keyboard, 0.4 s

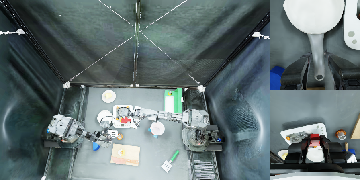R 12 1154 306, -29 96 6, -23 -1 -97, 22. L -185 1228 247, -18 81 55, 98 9 18, 23. Camera 1263, 2 90 43, 100 -3 0

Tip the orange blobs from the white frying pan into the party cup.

R> d2 f4 l1 x22 L> x23
